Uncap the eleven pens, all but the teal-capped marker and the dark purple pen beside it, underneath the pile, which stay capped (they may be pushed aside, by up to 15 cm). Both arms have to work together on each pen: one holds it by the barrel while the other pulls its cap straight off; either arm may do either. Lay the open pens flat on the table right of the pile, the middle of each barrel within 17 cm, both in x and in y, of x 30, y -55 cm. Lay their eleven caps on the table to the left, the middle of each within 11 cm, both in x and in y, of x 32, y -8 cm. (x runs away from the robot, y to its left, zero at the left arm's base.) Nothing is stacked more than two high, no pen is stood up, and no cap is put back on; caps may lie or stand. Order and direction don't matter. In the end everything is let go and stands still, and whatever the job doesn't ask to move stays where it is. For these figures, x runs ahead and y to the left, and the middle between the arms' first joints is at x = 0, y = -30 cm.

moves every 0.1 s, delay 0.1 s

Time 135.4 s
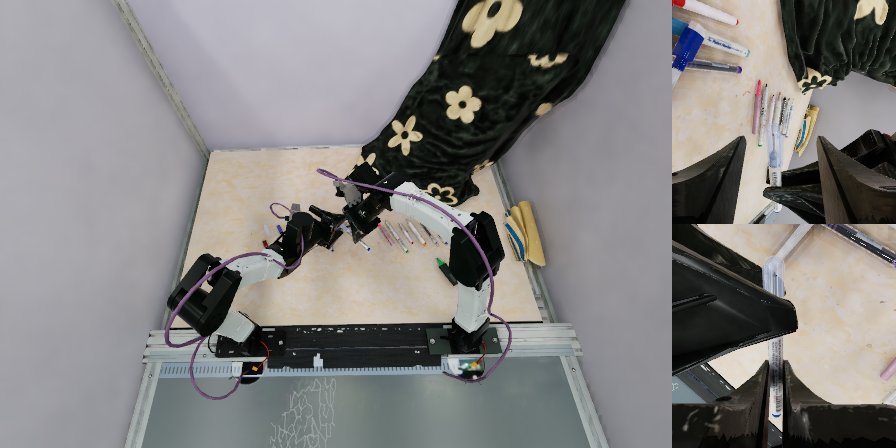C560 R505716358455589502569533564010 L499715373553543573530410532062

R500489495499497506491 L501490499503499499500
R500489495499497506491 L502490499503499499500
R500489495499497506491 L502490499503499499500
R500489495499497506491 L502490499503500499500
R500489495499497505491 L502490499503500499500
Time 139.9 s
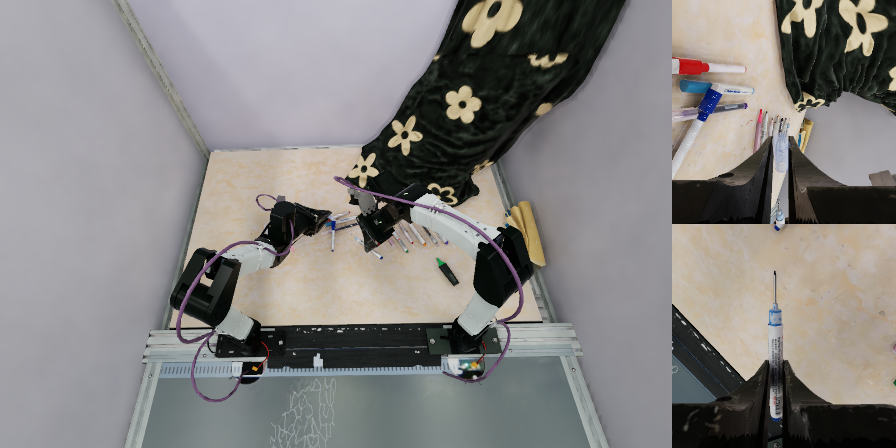C560 R517715346451587502568537564010 L484714386548542577528410532012

R566515485507509489491 L481512500489508531490
R574518490510511487491 L478522491484508539490
R576518494512512486491 L473526487481507543490
R577520495512512485491 L469529483480506546490
R577520495513512484491 L467534480478505548490
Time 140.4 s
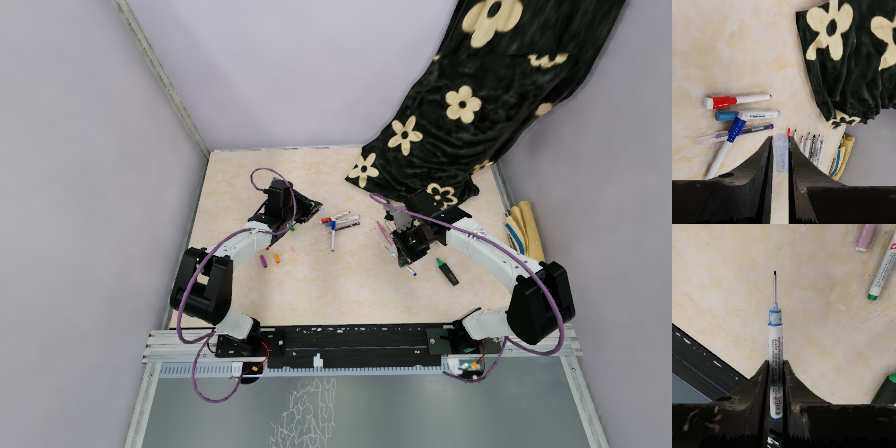C560 R541720339462592513580525555010 L479714389536561570555425537012

R574523496512511484491 L464536478477505549490
R572526496511510484491 L461534477477504549490
R555532499509506487491 L458531478478504548490
R539537502507503490491 L457529478479504548490
R520533506505499493491 L463538480482503539490
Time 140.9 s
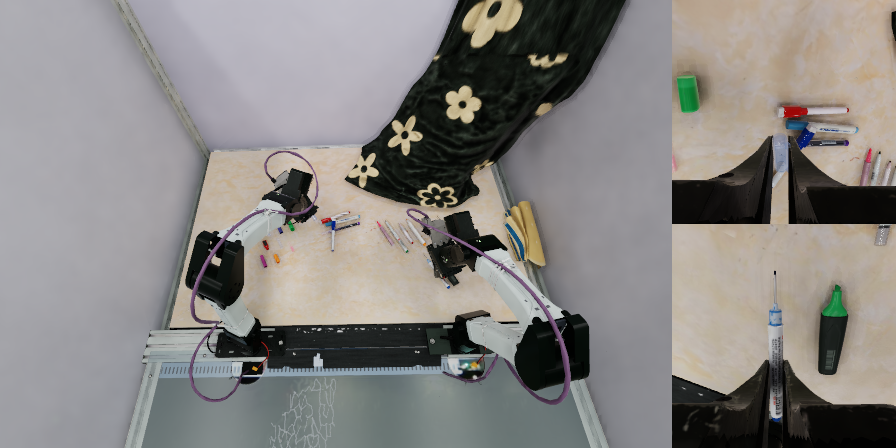C560 R567731335480594529591506542010 L471724387502584553584470545012

R510526510504498496491 L468545481486503530490
R505517513505498497491 L475540483490502520490
R503516512504499498491 L481531486493501513490
R503516509503499498491 L486524489495501509490
R503517507 L490521491497501507490
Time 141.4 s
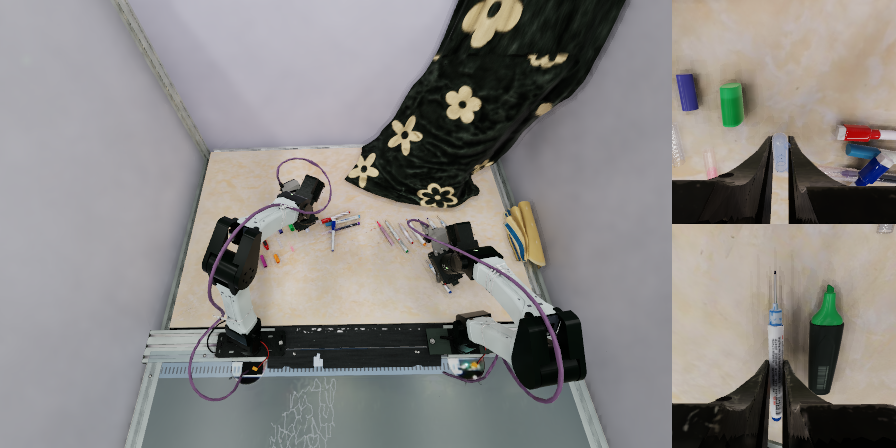C560 R570740336482593532590503543010 L465738384481588543589497546012

R504516506 L491521491497501506490
R504515506 L491521490496502506490
R504512505 L492516490496502506490
R504512503 L492511490496502506490
R504511501 L491510490496501505490
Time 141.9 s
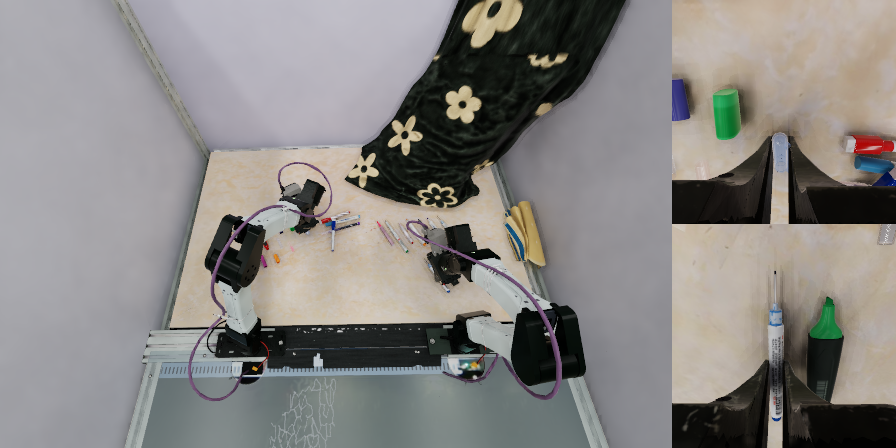C560 R570742337482592534590501543010 L465741384480587544589498545012

R504512499498500498491 L491510490495501505490
R504512499498500497491 L491510490495501505490
R504512498497500497491 L491510490495501505490
R504511498497500497491 L491510490495501505490
R504511497497500498491 L491510490495501505490
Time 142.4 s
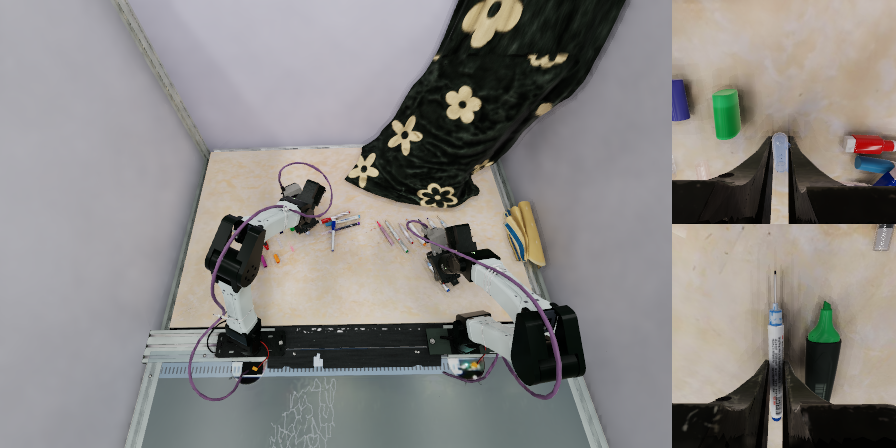C560 R570742338482592535590501543010 L465741384480587544589498545012

R504510498498500498491 L491510490495501505490
R502505498499500499514 L494503494497500502514
R502501498499500500514 L497496499499499500514
R502502498499500499513 L497496499499499500513
R503503498 L498495499
R503482498 L498473499
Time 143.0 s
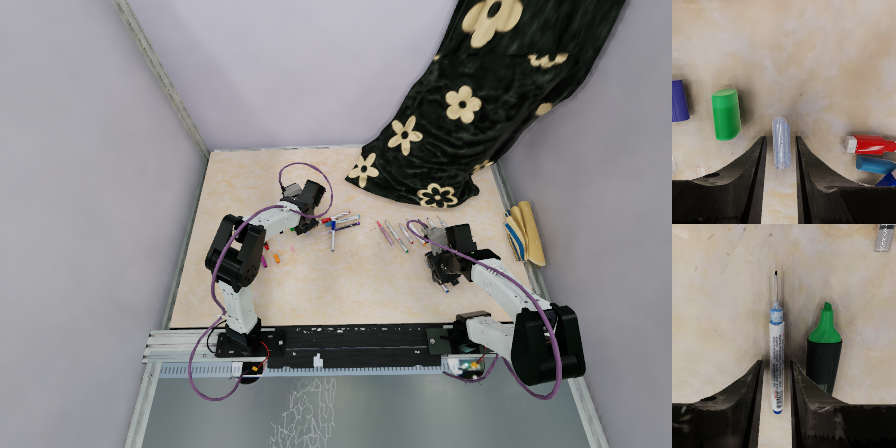C560 R570742338481592535590502543023 L465742384480587544590498545025

R503460498 L498450499
R491443504499502499500 L498431500503497493500
R478435513501504500500 L499414503509494486500
R456459517499509500520 L498424500515491476540
R440484519497514501520 L498440499518488468540
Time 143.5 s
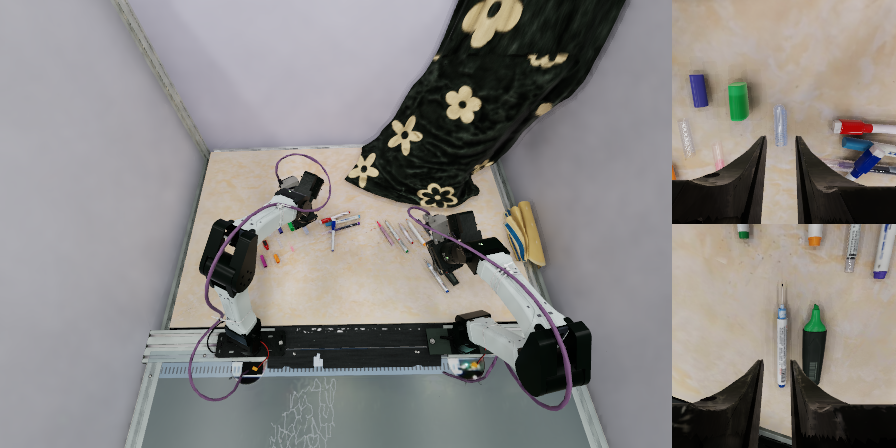C560 R565725341480589540590501544026 L464729385482587546589494546031

R432501525497519501514 L500459498519486463540
R429503536501523502500 L503473498519486460519
R426497547507526503500 L509472504522487458514
R421490554512526505500 L512465510525487456500
R418491554513525506500 L512457513528487455500
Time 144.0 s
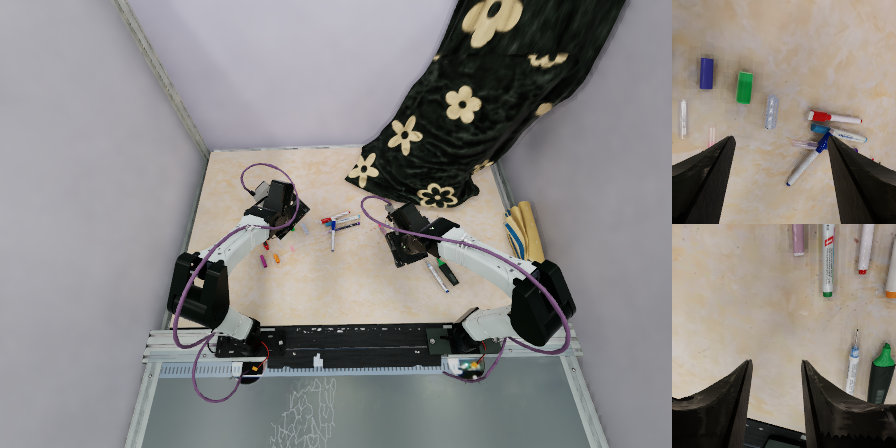C560 R538726347485592535594503534043 L460721381502579561570455556081

R419495551511524505500 L512452515529487455500
R421496549510524505500 L511452514528488458500
R421496548510523505500 L510452514527489461500
R426502543509522503500 L510454513523492468500
R432508538507521500500 L508457512519495474500
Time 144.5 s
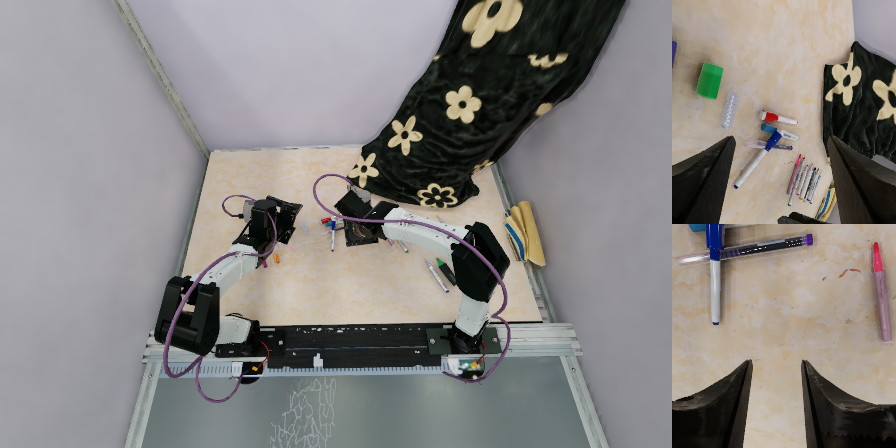C560 R504725364487588546599507513043 L460717382517558580535421550081

R454523527503517496500 L506460510515497482500
R473536517500514492500 L505465508512499487500
R496537506498510490500 L504471504509500491500
R505530503499507490500 L504475502507501493500
R506520501500504492500 L504478501506502494500
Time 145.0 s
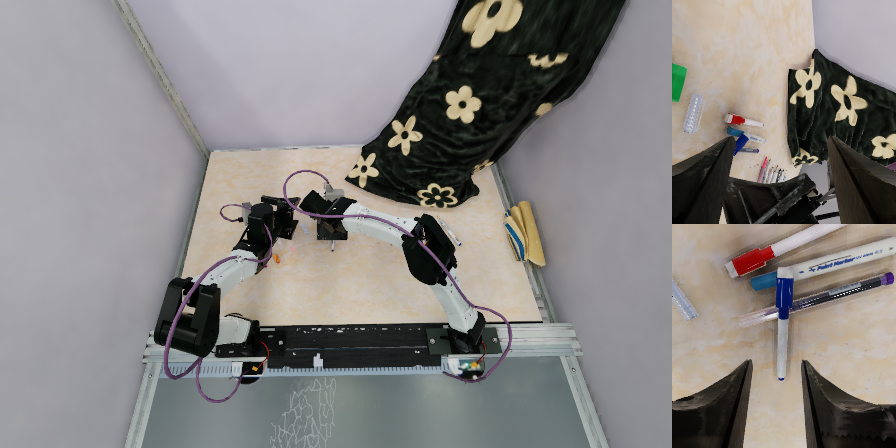C560 R488736372498589546600504498043 L461712385519546587520412542081

R503514503501503494500 L503480501506502495500
R502515503501502494500 L503480501505502495500
R502518502501502493500 L503481500505502495500
R503519502501502493500 L503481500505502495500
R503517502501502494500 L503481500505502495500
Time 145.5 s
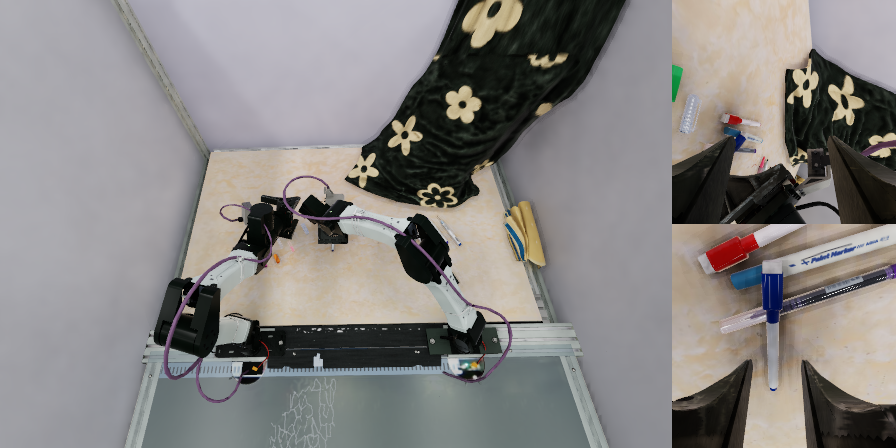C560 R489741371502590544600500497043 L461711385519545587520411542081

R502515503501502494500 L503481500505502495500
R502516503501501494500 L503481500505501495500
R502516502501501494500 L503481500505501495500
R503516501501501494500 L503483500505501496500
R504516501501501494500 L503487500503501496500
